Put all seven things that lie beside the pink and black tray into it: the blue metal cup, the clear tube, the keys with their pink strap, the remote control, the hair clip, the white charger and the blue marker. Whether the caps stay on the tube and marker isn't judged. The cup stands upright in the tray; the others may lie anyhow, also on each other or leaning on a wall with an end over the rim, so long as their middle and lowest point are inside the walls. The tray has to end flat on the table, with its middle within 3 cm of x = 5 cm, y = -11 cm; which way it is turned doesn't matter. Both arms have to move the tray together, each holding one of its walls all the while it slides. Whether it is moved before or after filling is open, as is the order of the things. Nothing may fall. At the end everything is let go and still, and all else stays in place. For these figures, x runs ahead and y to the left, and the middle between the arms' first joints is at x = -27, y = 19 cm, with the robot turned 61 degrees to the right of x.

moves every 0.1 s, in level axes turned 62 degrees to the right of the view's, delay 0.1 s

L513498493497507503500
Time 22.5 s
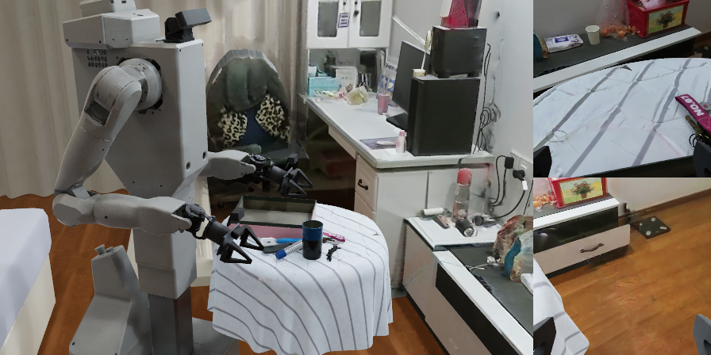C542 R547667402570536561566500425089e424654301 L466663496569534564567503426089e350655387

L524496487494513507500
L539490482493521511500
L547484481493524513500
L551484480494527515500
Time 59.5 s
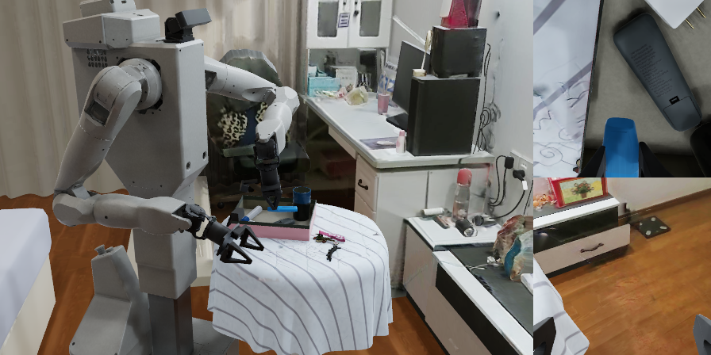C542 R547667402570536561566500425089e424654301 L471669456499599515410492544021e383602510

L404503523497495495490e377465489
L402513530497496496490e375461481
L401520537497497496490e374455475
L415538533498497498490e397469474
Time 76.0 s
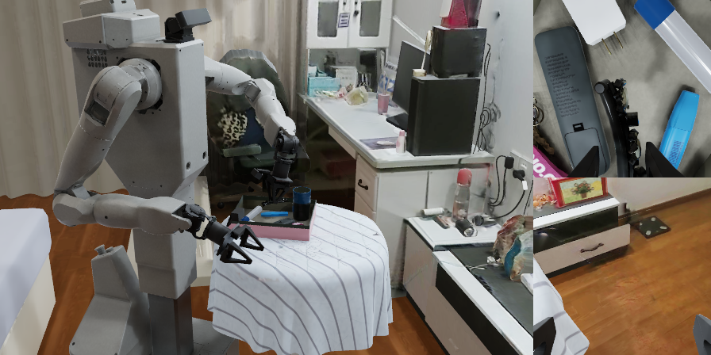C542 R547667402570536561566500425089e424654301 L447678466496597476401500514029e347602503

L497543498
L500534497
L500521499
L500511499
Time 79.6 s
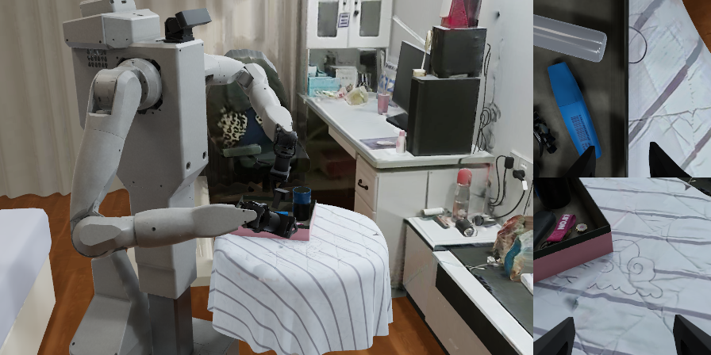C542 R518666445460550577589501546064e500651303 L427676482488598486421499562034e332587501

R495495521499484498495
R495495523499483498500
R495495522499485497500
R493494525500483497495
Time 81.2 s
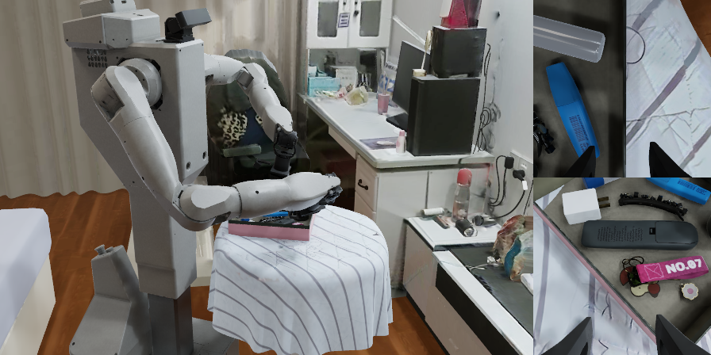C542 R490670464430569482476501597040e528631365 L427676482488598486421499562034e331586501

R473506473507464488500
R478506473507469490494e518473511
R479507476507472492500e514478510
R487503484506479494500
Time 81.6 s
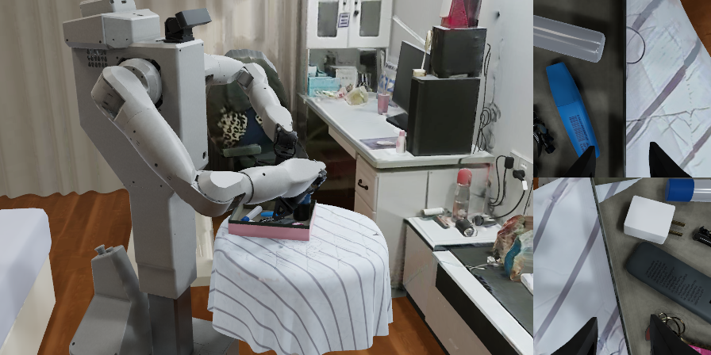C542 R477675453456580459433501574033e533622372 L427676482488598486421499562034e331586501

R490500491505485496500
R494500496503493498500e507487506
R498501498e507488505
R503497502
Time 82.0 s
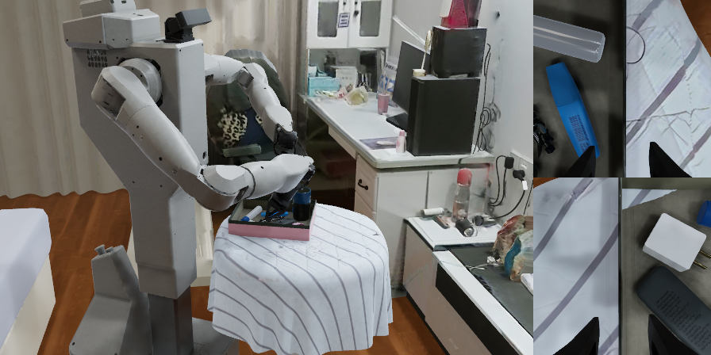C542 R473677448467584456421501561032e536618374 L427676482488598486421499562034e331586501

R504495504
R502499501
hold
hold
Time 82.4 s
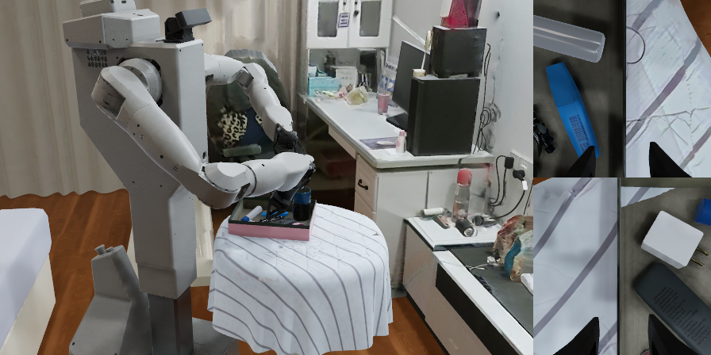C542 R474676449467584457421500561032e536617375 L427676482488598486421499562034e331587501

R502508499 L499509500500500500495
R503516498 L499517501500500500495
R502522498500500500495e504491505 L498523500500500500492
R500525498499500500495e504489507 L499525498499500500492
R503517500499500499492 L501520497499501500492
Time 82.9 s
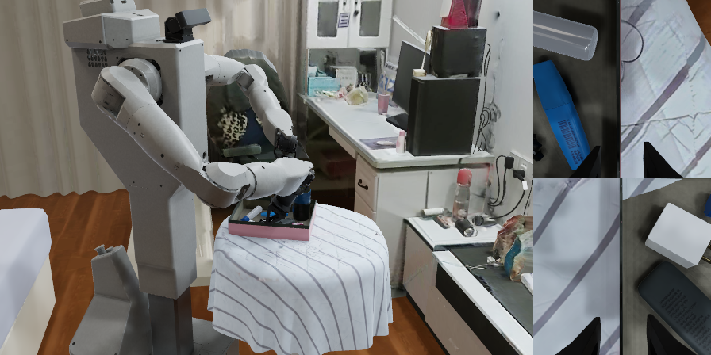C542 R474683447467584456421500561028e537616375 L426682483489598486421500561025e332588500

R502507508502500500492 L500515498500501501494
R499504504501500500492 L501508498500500500492
R498502501500500500492e501496503 L501504498500500500492
R499501500500500500492e502496503 L500502499500500500494
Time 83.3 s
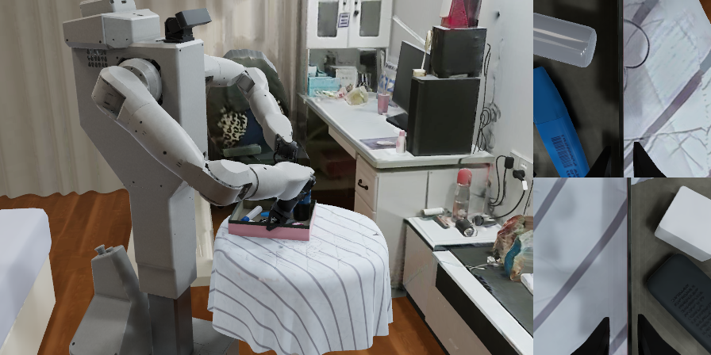C542 R475686448467584457421501561017e537615376 L426686483489598485421500562012e333591500

R500500501500500500494 L500502500500500500495
R500498503501500500495 L500502499500500500495
R500499502501500500495
R500500501500500500495
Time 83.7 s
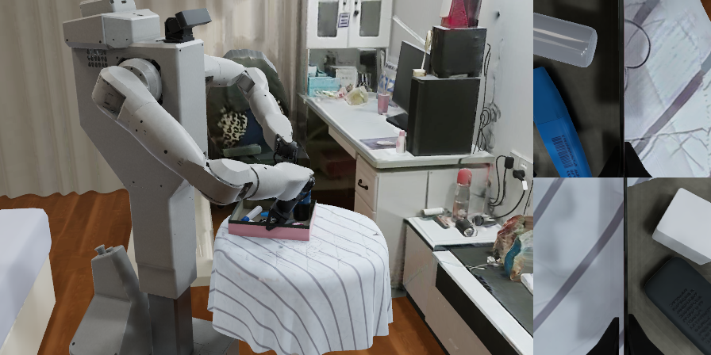C542 R474687448467584457421500561004e537614376 L427686483489598485421500562003e333591500

R501500500
L500501499500500500506
hold
R500500500500500500506
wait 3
R505497500 L504498500
R509494501 L508495500
R520494502 L519496501
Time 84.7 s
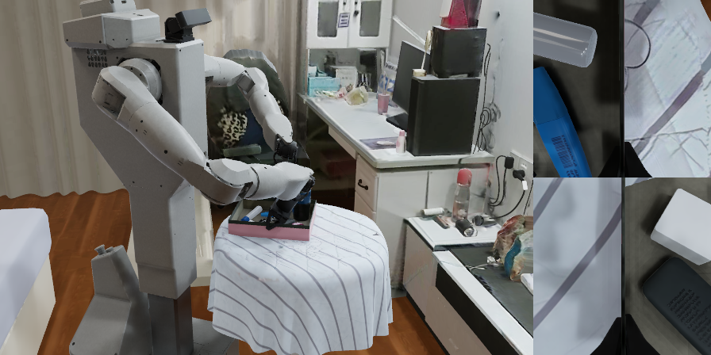C542 R475686448467584457421500561003e537614376 L427686483489598485421500561003e334591500

R528496504 L528497502
R535497505 L536497504
R539497505e512484496 L539497504
R537496505e512484497 L537497504
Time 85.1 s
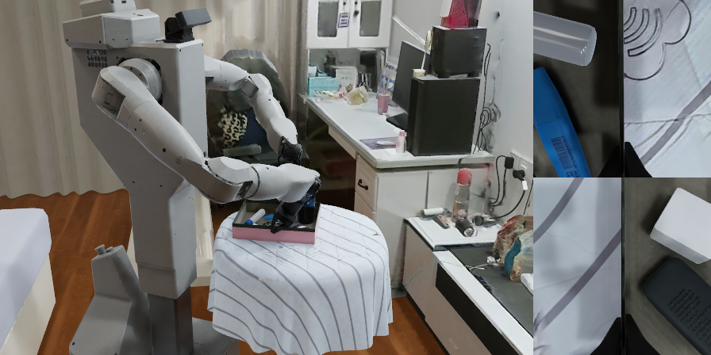C542 R486686448467583456420500560003e540611375 L438686483488598484421500561003e342598502

R535495506 L534497504
R525500505 L525500504
R517504503 L517502504
R508502503 L509501502
